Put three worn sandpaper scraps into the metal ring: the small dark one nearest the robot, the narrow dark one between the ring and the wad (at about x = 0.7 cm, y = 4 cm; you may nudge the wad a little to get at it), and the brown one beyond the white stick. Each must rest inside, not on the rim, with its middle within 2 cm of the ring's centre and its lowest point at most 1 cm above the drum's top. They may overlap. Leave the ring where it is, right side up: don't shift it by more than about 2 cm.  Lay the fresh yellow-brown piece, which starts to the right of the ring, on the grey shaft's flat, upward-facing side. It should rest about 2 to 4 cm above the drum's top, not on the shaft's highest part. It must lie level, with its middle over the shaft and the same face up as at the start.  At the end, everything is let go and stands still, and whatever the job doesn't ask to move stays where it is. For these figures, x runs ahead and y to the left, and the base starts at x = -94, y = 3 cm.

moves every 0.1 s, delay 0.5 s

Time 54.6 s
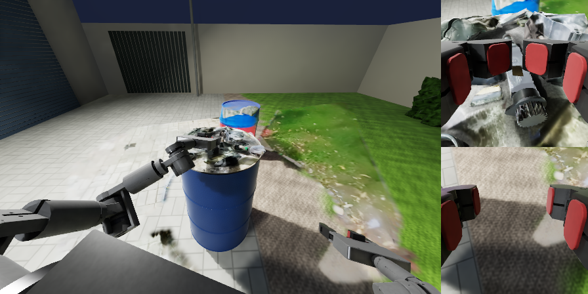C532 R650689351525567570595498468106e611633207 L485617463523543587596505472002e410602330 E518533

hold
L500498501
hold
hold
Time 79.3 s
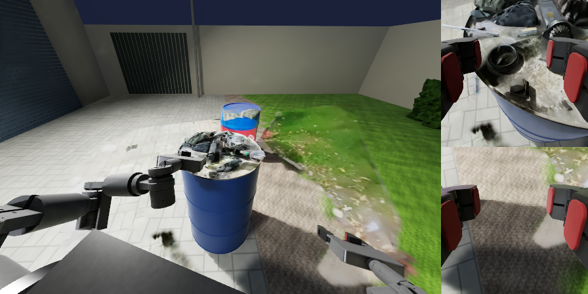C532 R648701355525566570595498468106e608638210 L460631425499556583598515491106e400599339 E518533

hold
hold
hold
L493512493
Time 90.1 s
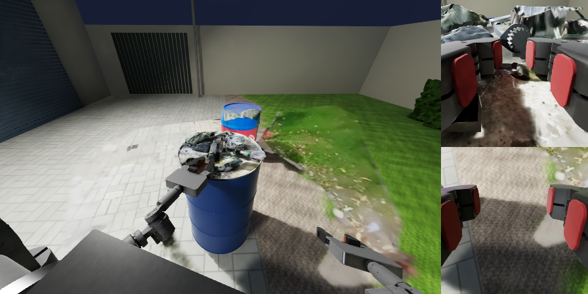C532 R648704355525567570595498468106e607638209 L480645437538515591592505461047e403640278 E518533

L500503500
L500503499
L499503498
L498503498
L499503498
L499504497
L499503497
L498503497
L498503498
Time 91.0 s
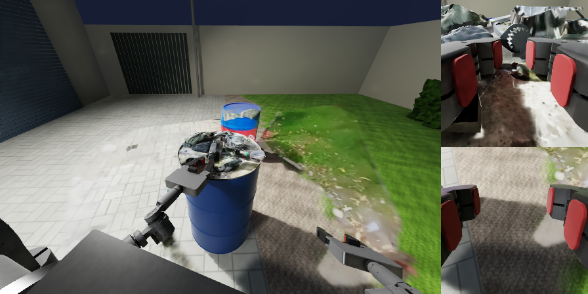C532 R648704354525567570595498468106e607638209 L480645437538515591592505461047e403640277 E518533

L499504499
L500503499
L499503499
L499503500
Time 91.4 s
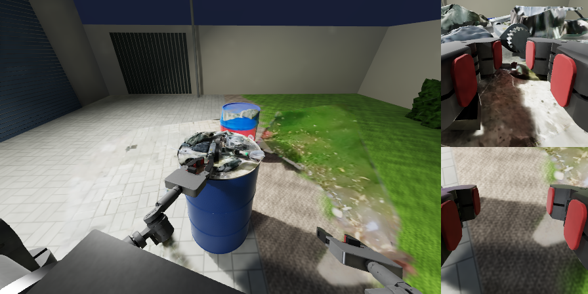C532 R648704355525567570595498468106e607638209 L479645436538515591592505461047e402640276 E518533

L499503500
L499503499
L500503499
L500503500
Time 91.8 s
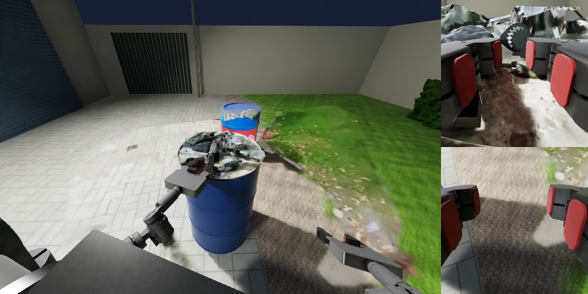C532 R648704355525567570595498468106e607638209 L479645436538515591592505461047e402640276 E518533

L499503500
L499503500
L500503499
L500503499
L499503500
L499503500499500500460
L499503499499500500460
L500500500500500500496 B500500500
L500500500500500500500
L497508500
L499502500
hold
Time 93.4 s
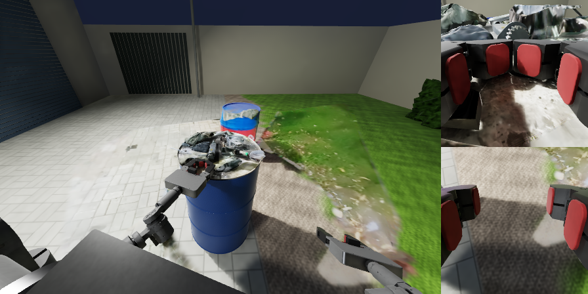C532 R648704355525567570595498468106e607638209 L479645435538516591592506461001e402640276 E518533

L499477500
L500479500
L500485500
L500492500
hold
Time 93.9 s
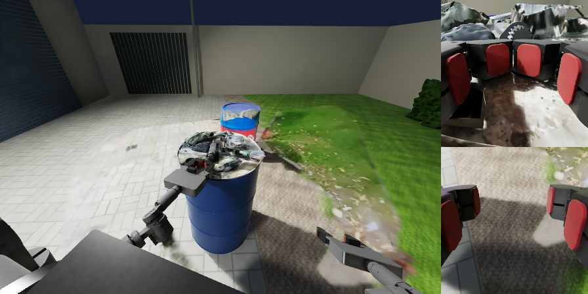C532 R648704355525567570595498468106e607638209 L478644435537517591592505462001e400640278 E518533

hold
hold
hold
L494497502497498505540
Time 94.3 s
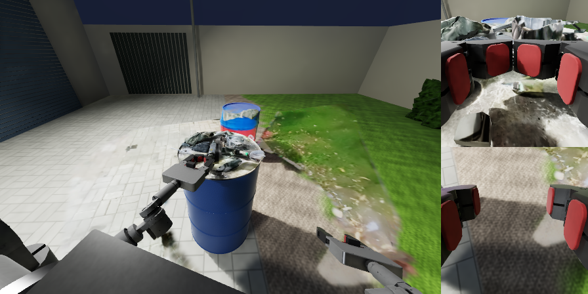C532 R648704355525567570595498468106e607638209 L478636435537517591592505462001e397639283 E518533

L488494504493496509540
L482490505489494513540
L477489506487493517540
L480491505489494514540
L486491505493496510530
L495495502496498505519
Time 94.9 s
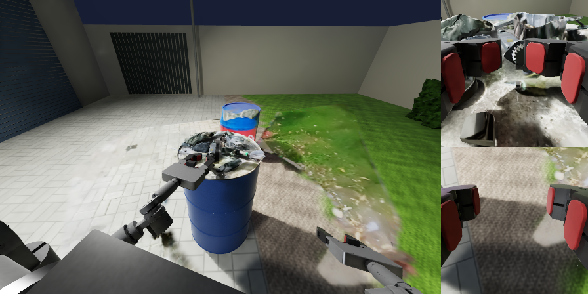C532 R648704355525567570595498468106e607638209 L476636436534522591593508463025e397638288 E518533

L499499500499499501505
hold
hold
hold
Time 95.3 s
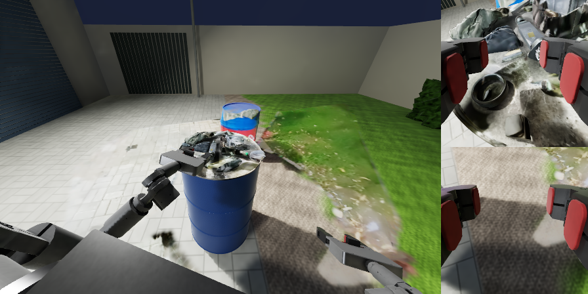C532 R648704355525567570595498468106e607638209 L468631438520542589592523469094e404631308 E518533

hold
L493512497500498500500
L486524493500496500500
L490522495
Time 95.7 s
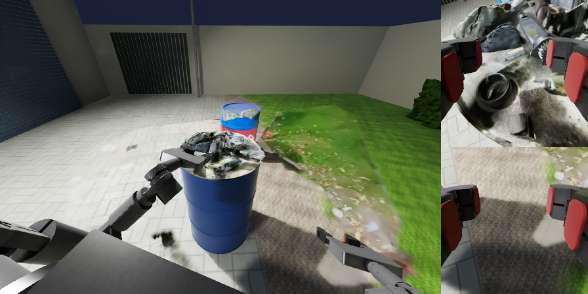C532 R648704355525567570595498468106e607638209 L467630439518544588592524469106e407629312 E518533

L497516498
L500509500
L500505500
L500504500
L499504500
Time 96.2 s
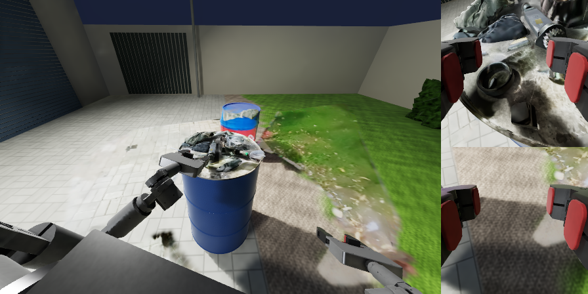C532 R648704355525567570595498468106e607638209 L464637437515545588593524473106e406631308 E518533

L501502502
L502501504
L504500506
L505500507500499500500
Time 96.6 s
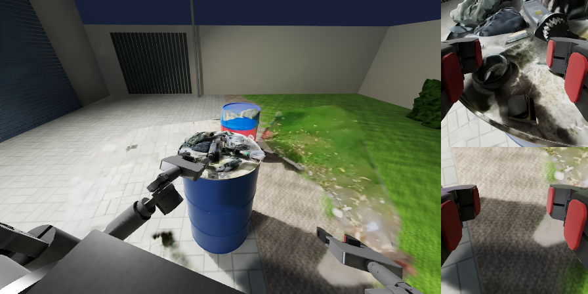C532 R648704355525567570595498468106e607638209 L464640437515544589593524473106e405632305 E518533

L505500508
L506500508500499500500
L504499504
hold
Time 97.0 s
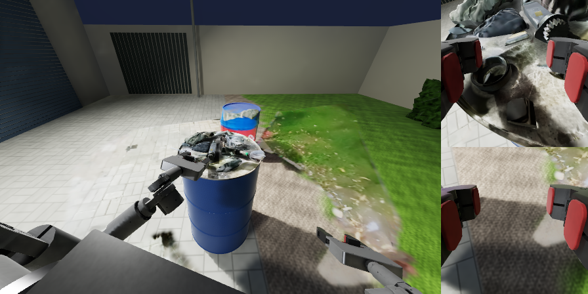C532 R648704355525567570595498468106e607638209 L465640438515544589593524473106e405632306 E518533

L499494499
L499488498
L514492495506505493500
L528497493513510484500
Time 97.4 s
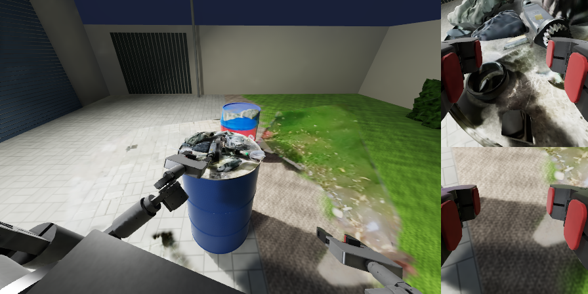C532 R648704355525567570595498468106e607638209 L467640441513544589594524474106e408631308 E518533

L532502490515512482500
L532503489515512483500
L519501494508508491500
L506501497502503498500
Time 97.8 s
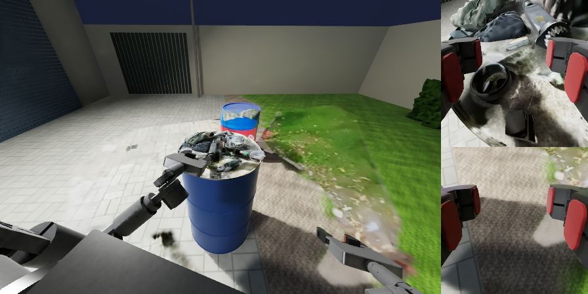C532 R648704355525567570595498468106e607638209 L468637441515542590594522474106e407631306 E518533

Le502501497
hold
hold
hold
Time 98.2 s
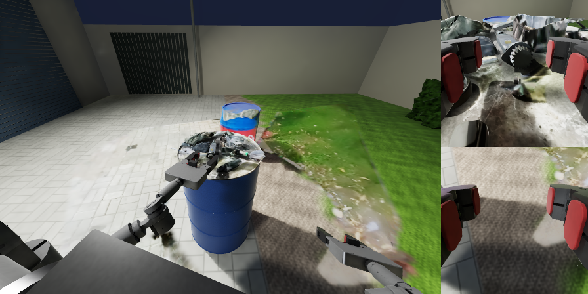C532 R648704355525567570595498468106e607638209 L480638437536518591592505462106e396638288 E518533

hold
L499504499500500500460
L498507498500500500460
L499509500500500500483
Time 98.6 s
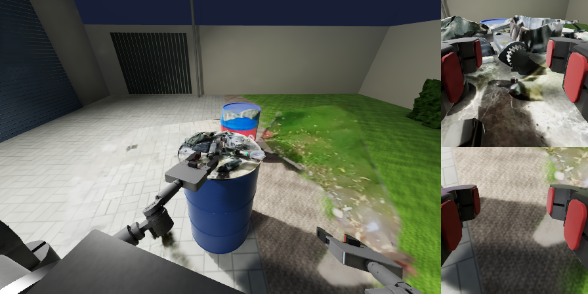C532 R648704355525567570595498468106e607638209 L480637437538516591592505461106e395638286 E518533

L500509503500500500487
L501508503500500500510
L502507503
L501507502
L500507500
L500505500500500500505
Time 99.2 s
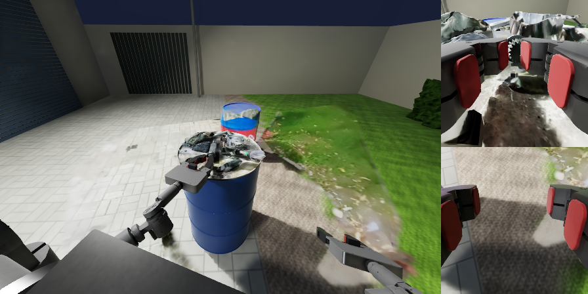C532 R648704355525567570595498468106e607638209 L480641437538516591592505461040e396639284 E518533

L500503500
L500503500
L501503500
L500504500500500500505
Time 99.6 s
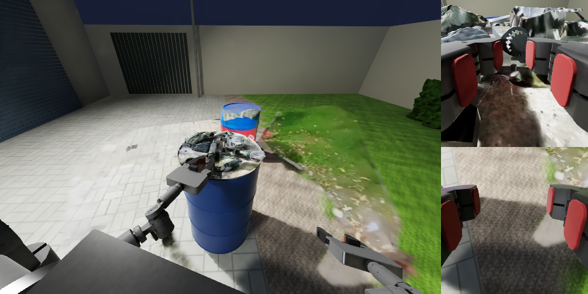C532 R648704355525567570595498468106e607638209 L481644438538516591592505461048e398639283 E518533

L500503500
L500504499
L500505499
L500505500
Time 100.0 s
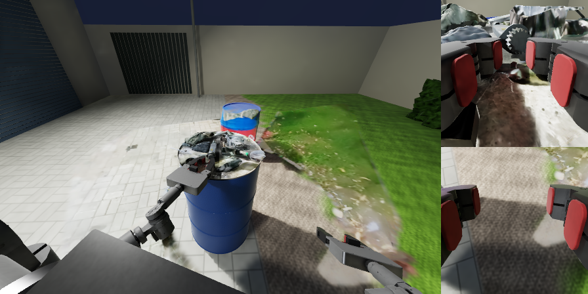C532 R648704355525567570595498468106e607638209 L481645438538516591592505461048e399639282 E518533

L500505500
L499504499
L499504499
L500504500
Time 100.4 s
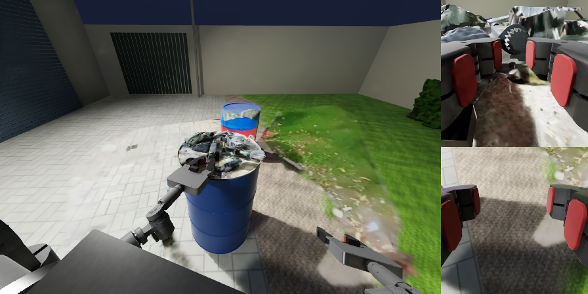C532 R648704355525567570595498468106e607638209 L481645438538515591592505460047e400639281 E518533

L499503500
L499503499
L500503499
L499503500
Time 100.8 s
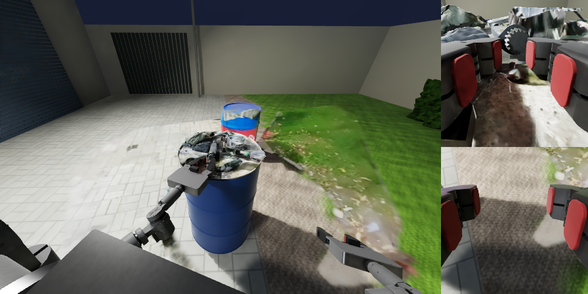C532 R648704355525567570595498468106e607638209 L482645438539514591592505460047e401639281 E518533

L499504500
L499504500
L499503499
L499503499
L499503500
L499503500
L498503499
L496504499
L496503500
L498503499
L499504498
L498504499
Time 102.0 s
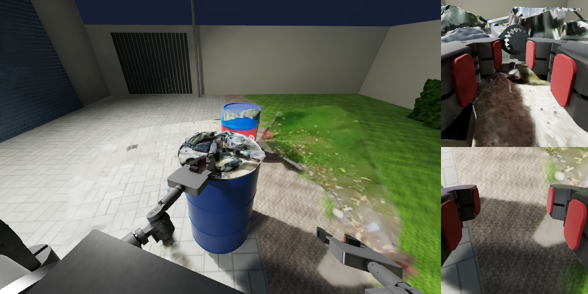C532 R648704355525567570595498468106e607638209 L482645438539514591592505460047e401639281 E518533

L499503499
L500503499
L499504499
L499503499
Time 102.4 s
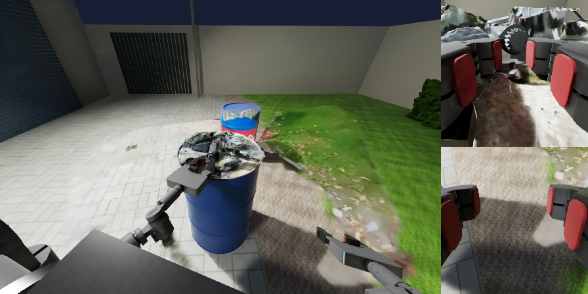C532 R648704355525567570595498468106e607638209 L481645438539514591592505460048e400639280 E518533

L499503499
L499504500
L499504500
L500503499
L500503499
L499503500
L499503500
L499503499
L498504499
L497503499
L498503499
L499504499
L499503499
L499503499
L499503499
L499504499
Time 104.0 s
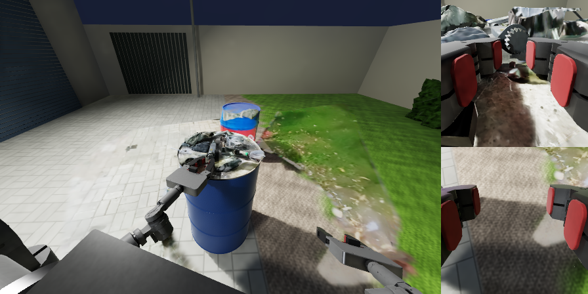C532 R648704355525567570595498468106e607638209 L481645438539514591592505460048e400639280 E518533

L499504499
L499503500
L499503500
L499503499
L499503499
L499503500
L499504500
L499504499
L499503499
L499503500499500500460
L499503500499500500460
L500500500500500500496
L500500500500500500500
L496509500
L499502500
hold
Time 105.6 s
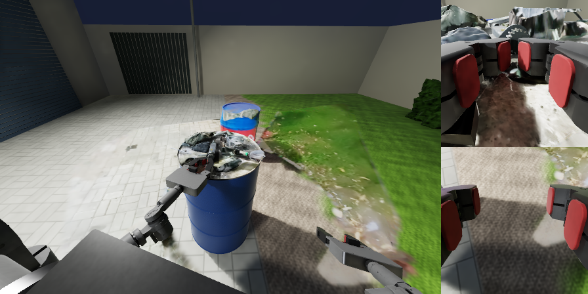C532 R648704355525567570595498468106e607638209 L480645438539514591592505460008e400639280 E518533

L499502500
L499500500
L499498500
L499496499
